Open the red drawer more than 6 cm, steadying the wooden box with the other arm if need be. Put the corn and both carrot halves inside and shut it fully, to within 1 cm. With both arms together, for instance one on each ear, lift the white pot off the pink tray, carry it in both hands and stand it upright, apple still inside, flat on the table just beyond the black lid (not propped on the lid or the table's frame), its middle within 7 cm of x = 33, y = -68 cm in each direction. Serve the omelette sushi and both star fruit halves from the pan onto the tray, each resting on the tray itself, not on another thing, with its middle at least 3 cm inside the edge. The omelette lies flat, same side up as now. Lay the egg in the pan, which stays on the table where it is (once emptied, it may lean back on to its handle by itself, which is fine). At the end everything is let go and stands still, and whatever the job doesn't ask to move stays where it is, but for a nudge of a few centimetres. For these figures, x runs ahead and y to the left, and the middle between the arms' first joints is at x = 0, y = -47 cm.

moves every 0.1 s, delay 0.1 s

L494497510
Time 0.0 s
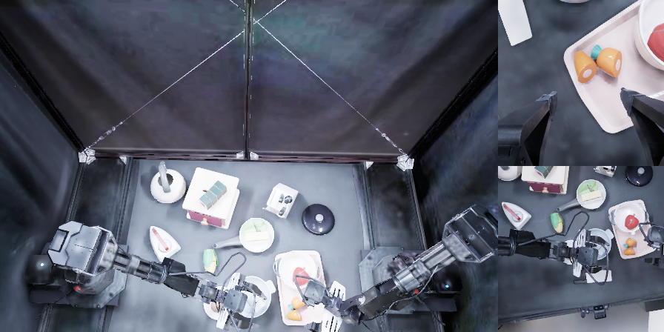C563 R553787276452588499535520592067 L523785277586543474530498596067

L489495521
L486491533498496502500
L485487539497493503500
L484490538496488507478
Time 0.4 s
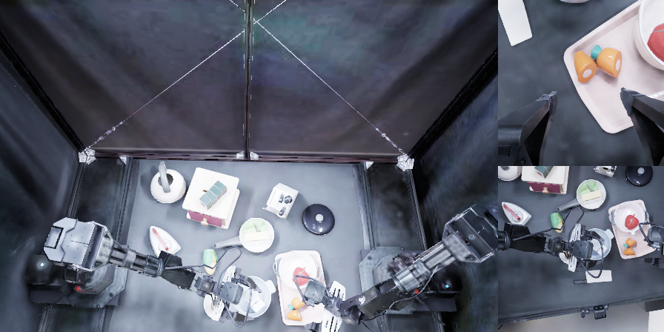C563 R553787276452588499535520592067 L518786285585547476527500596067

L484493536495485510478
L483495534493482511488
L483495534493481511500
L483496534493480511500
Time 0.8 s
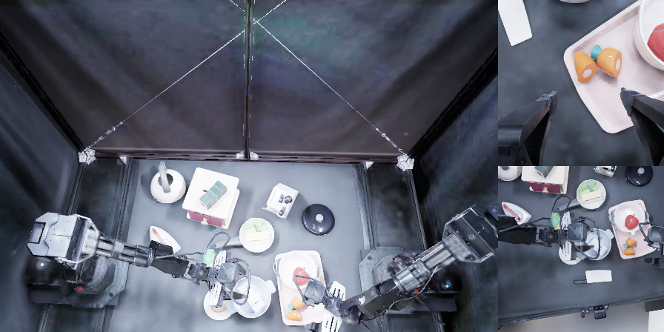C563 R553787276452588499535520592067 L512786297581557489508508599046

L483497534493480511500
L482498533493479510500
L482496532494479509500
L483497531496480509500
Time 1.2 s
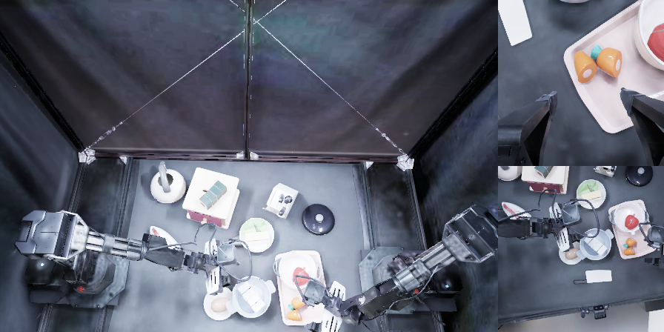C563 R553787276452588499535520592067 L504788308573569501481519596046

L483497531498481509500
L483497531497480509500
L484495531497479508500
L485495529497479507500
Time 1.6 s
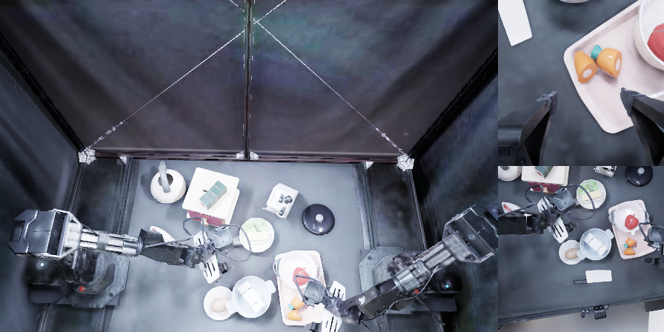C563 R553787276452588499535520592067 L496790318561578514457517588046

L485496529497479507500
L484496528497479507500
L484496528497478507500
L484496527498478507500
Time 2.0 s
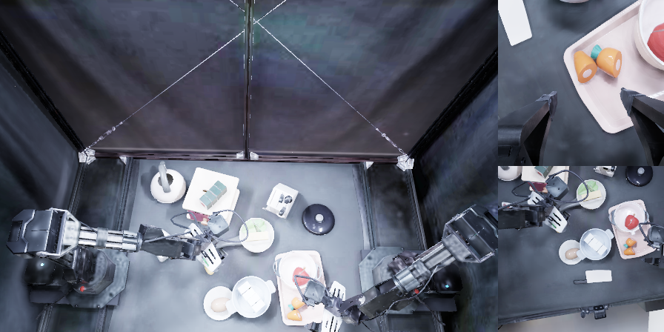C563 R553787276452588499535520592067 L488792327547585525434515574046

L484497527498478507500
L483499525498478507500
L483501525499478508500
L490501517500485505500
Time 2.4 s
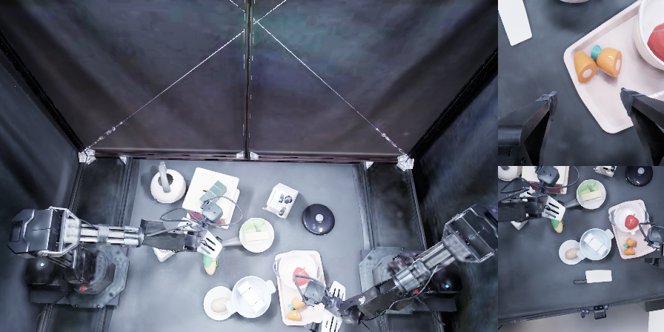C563 R553787276452588499535520592067 L481792335531589533416509554046

L491501515500487505500
L491501516500487505500
L491501517500486505500
L495500513500490503500
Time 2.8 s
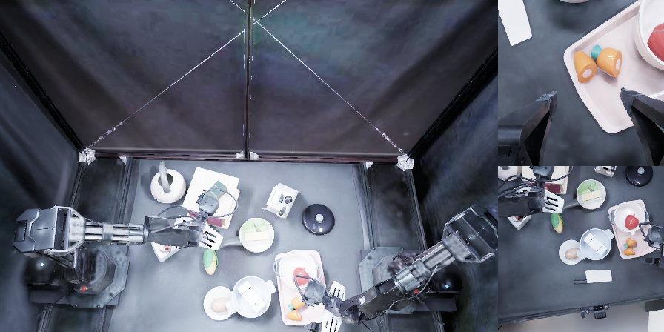C563 R553787276452588499535520592067 L476793340520591536409504540046

L497499510500493502500
L497500509501494502500
L497500511501493502500
L496500511501494502500
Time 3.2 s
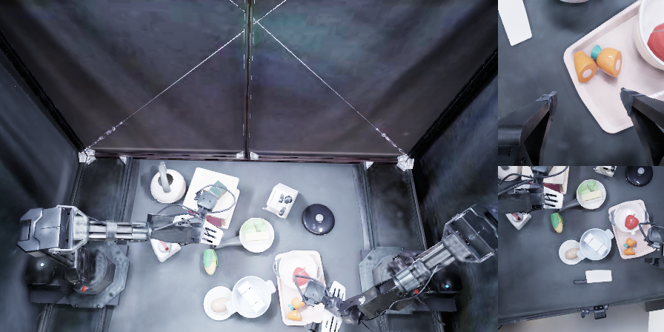C563 R553787276452588499535520592067 L474794341514592537406501534046

L496500512501494501500
L496500511500494501500
L498500509501495501500
L499499507501496501500
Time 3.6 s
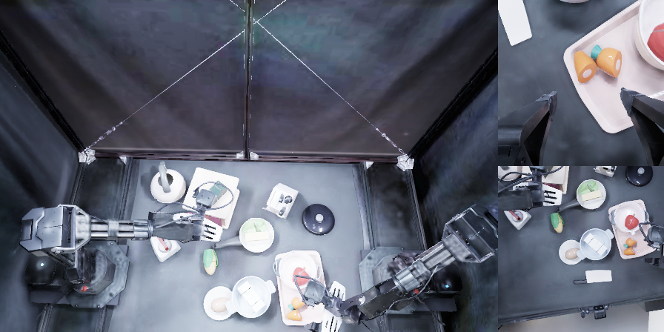C563 R553787276452588499535520592067 L472794344511592538404499530046

L501498505
L502498505
L501497504
L501498504
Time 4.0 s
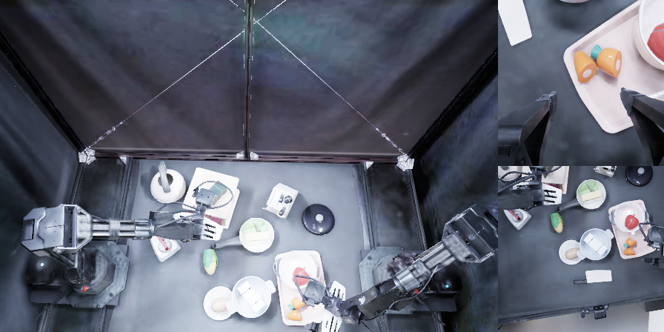C563 R553787276452588499535520592067 L472794344510592538404498529046

L501498503
L501499503
hold
hold
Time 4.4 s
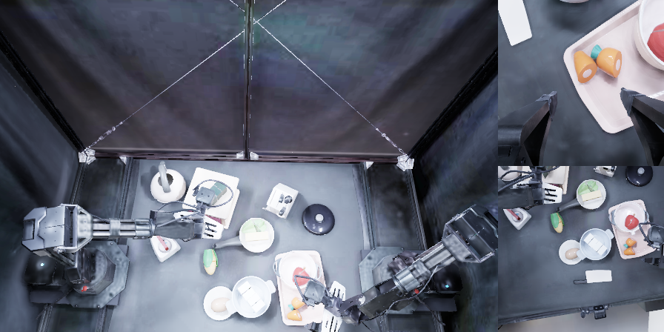C563 R553787276452588499535520592067 L472794345509592539404498528046

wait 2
L500505503
L500511504
L500509504
L497511503
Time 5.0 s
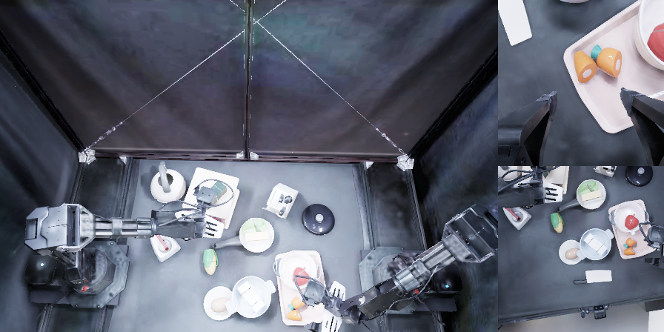C563 R553787276452588499535520592067 L473796346510591539404499527046

L497511502
L496512502
L496511503
L496512502
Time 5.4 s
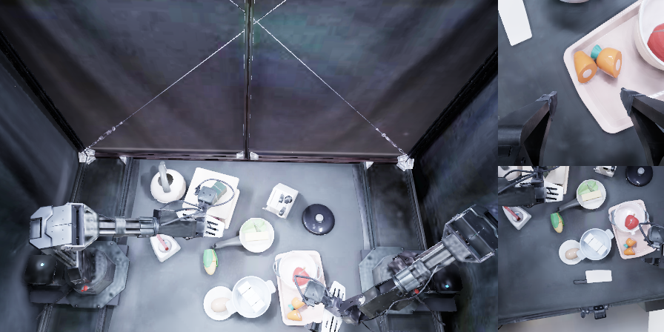C563 R553787276452588499535520592067 L474798348510591539404499527046

L496512502
L496510502
L496507500
L496505499
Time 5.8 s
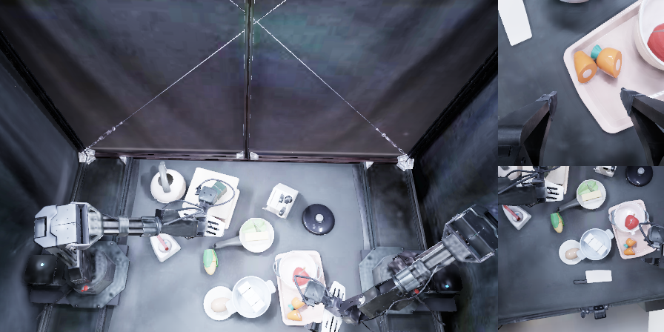C563 R553787276452588499535520592067 L474801349510591539404499527046

L496503499
L496503498
L496503498
L496503499
L497502499499500501460
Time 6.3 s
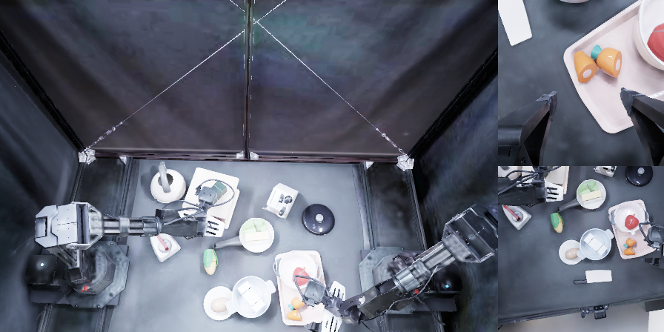C563 R553787276452588499535520592067 L473801349510592539404499527046

L498501499499500500460
L499501500500500500469
L499500500500500500481
L499501500500500500481
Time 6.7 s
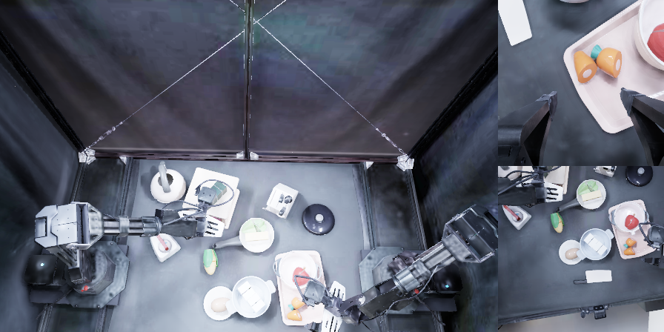C563 R553787276452588499535520592067 L473802348510592539404499527020

L499501500500500500481
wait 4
L497500491
L495500482
L493500476
L492500473
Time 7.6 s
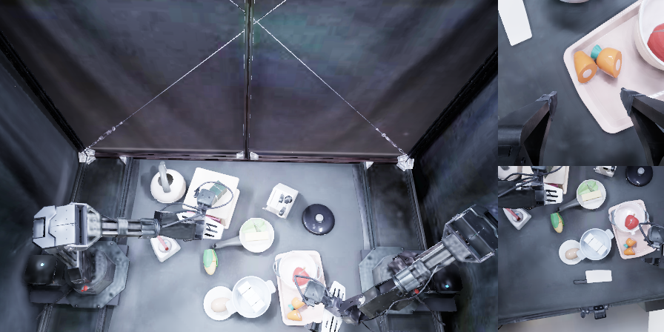C563 R553787276452588499535520592067 L472802345510591539404499527020

L494500481
L495500483
L494500482
L494500481
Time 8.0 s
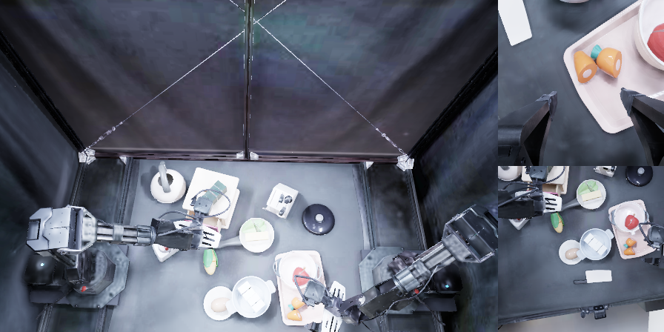C563 R553787276452588499535520592067 L470802339510591539404499527020

L497500486
L497500489
L496500489
L496500488
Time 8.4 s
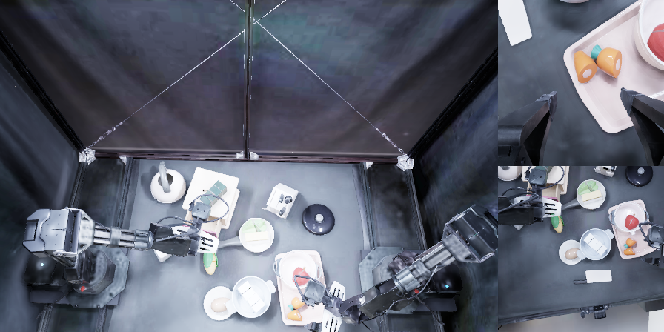C563 R553787276452588499535520592067 L470802336510592539404499527020

L496500488
L496500488
L497500489
L497501492
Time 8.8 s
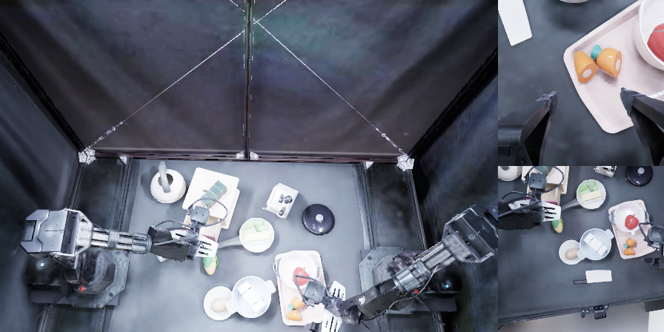C563 R553787276452588499535520592067 L469802333510592539404499527020

L497501494
L498500495
L498500495
L498500496
L499500496
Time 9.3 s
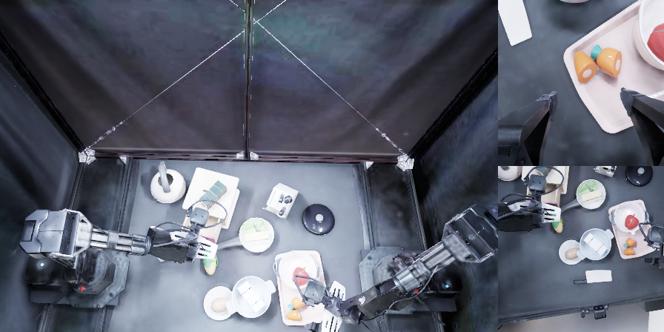C563 R553787276452588499535520592067 L469802332510592539404499527020

L498500497499500501519
L499500498500500500519
L500500499500500500515
hold
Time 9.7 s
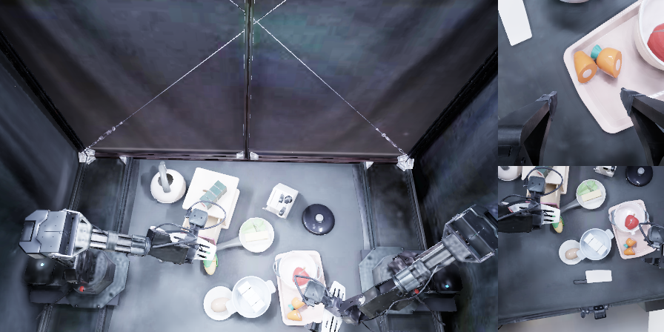C563 R553787276452588499535520592067 L467802331509592538404498527037

L502499501
L502499501
L502499501
L502499501
L502499501
L502499500
hold
L501488499
L501477498
L504474491504498499500
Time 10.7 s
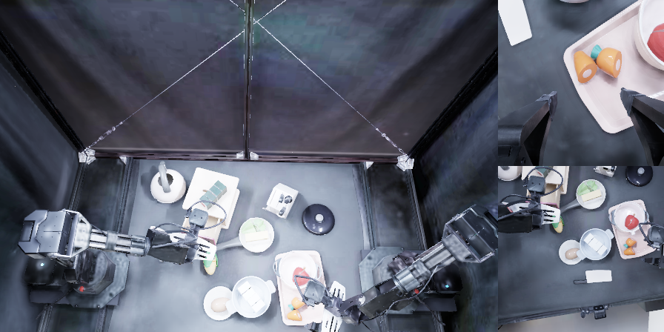C563 R553787276452588499535520592067 L467799331509592539404498527037

L506475485508495497500
L511486477512493496500
L513494475516492495500
L513503475518491496529
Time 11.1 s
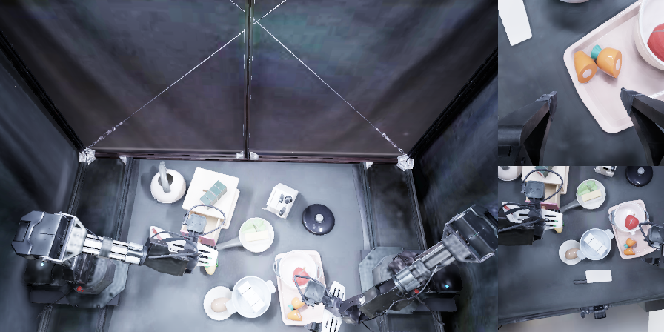C563 R553787276452588499535520592067 L471793325510586551401501517037

L512506475518491496529
L507505485512495498516
L507505488511495498500
L507505490511493498500
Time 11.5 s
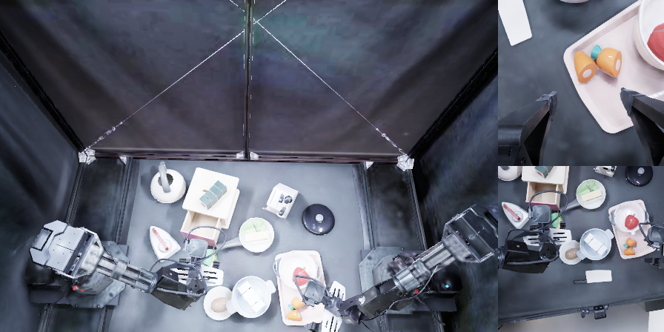C563 R553787276452588499535520592067 L474794318508576565400504508065

L506506488511494499500
L504504490508497499500
L502503494506497499500
L502503495506497500500
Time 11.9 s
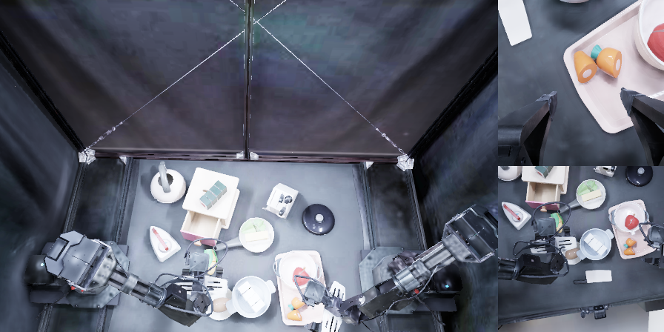C563 R553787276452588499535520592067 L476795314507569572400506503065

L502503494506497500500
L502503493505497500500
L503503493505497499500
L502503494505497499500
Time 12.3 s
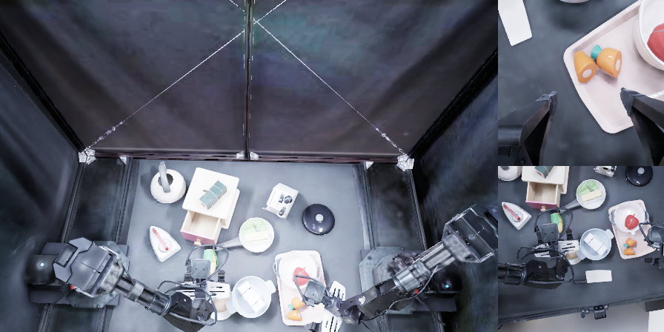C563 R553787276452588499535520592067 L478796312504565576400508499065

L501503495504498500500
L500501498
hold
hold
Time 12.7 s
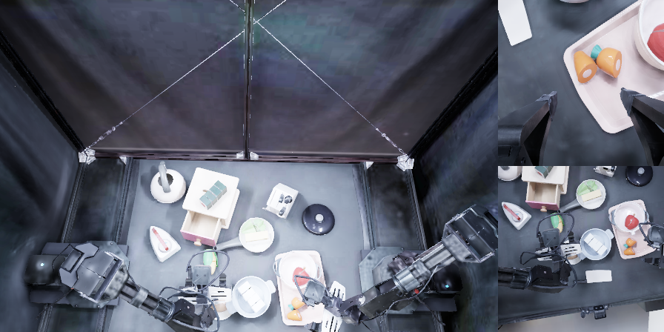C563 R553787276452588499535520592067 L478797310504563578400508498065

hold
hold
hold
hold
hold
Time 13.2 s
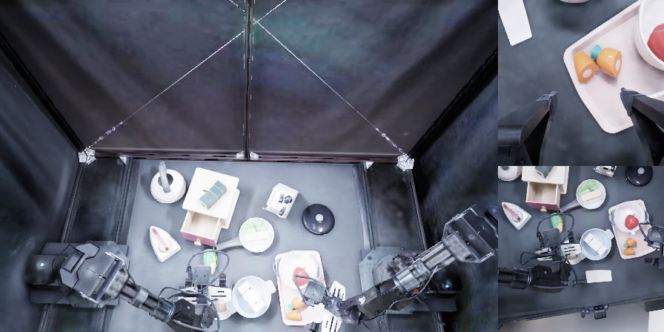C563 R553787276452588499535520592067 L478797311503562578400508498065

L500506505
L499513511501499500500
L499517515
L497517517
L497516516
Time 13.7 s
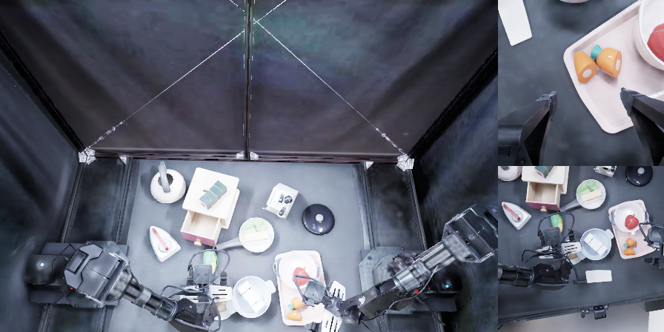C563 R553787276452588499535520592067 L479801313504562579400509498065

L497515516
L497514515
L497512513
L497510511
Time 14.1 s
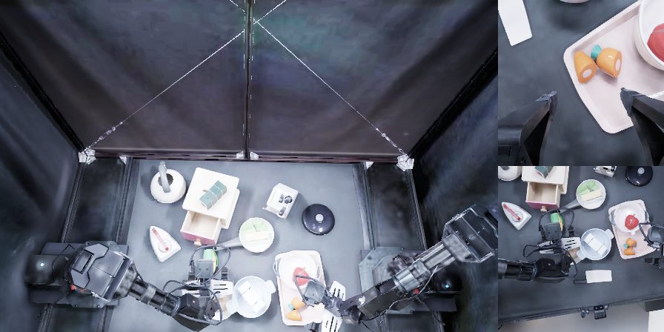C563 R553787276452588499535520592067 L479805317504562579400509498065

L497506508
L496507508
L496507509
L496508509
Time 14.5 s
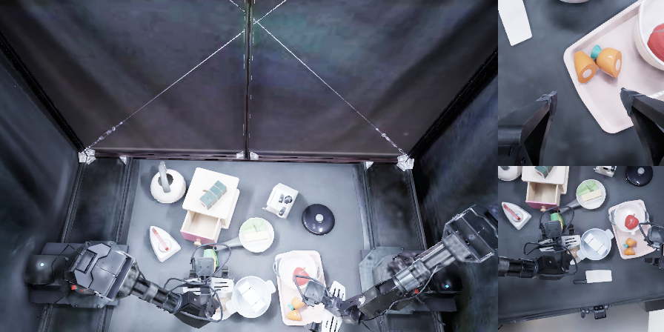C563 R553787276452588499535520592067 L479807319504562579400509498065

L496508510
L496506508
L495504506
L495502505
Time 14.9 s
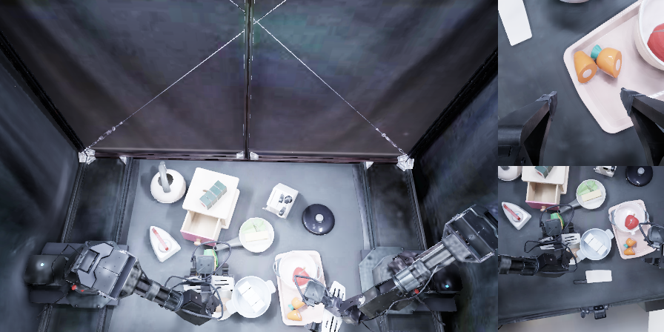C563 R553787276452588499535520592067 L479809320504562579400509498065

L495503504
L496502503
L496502503
L497502503
L498501503500499500460
L499500501500499500460
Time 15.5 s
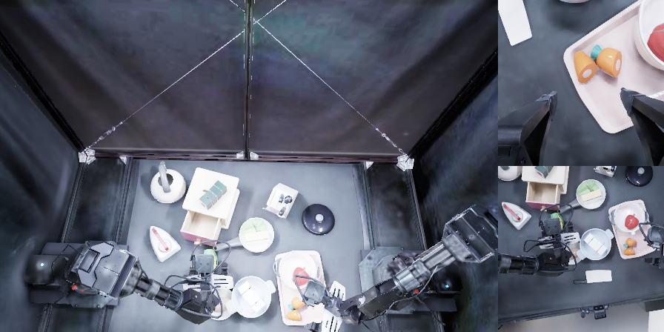C563 R553787276452588499535520592067 L478809321503562579400508497051

L499500500500500500460
L499500500500500500461
L500500500500500500462
L500500500500500500462
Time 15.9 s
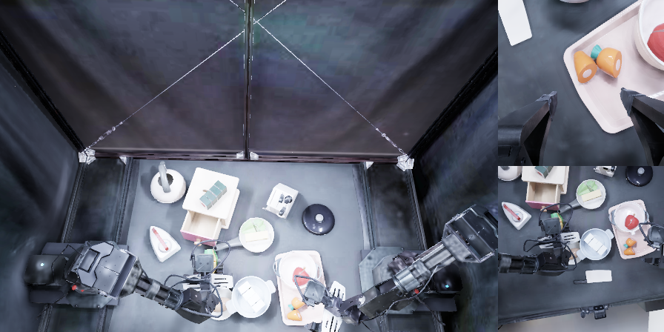C563 R553787276452588499535520592067 L478809322503562579400508497038

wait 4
L500488499
L500477499
L498464498494503500490
L495457497488506501490
